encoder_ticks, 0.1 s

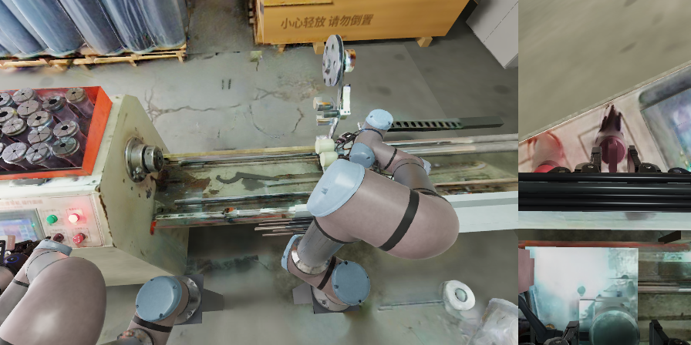R joints 56 -85 121 -126 -90 -34, 450 -428 253, 0 0 -100, 0 100 0, 66. L joints 160 -93 134 -151 -131 88, 192 670 337, 71 0 -71, 30 90 30, 26. Camera -48 -7 1149, 49 -3 -87, -7 -100 0
2680,1085,3423,619,1021,1662,66,3864,992,3574,332,558,3047,26

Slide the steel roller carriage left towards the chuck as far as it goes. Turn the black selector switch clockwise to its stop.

2679,1089,3427,611,1021,1660,66,3858,997,3577,322,560,3039,26
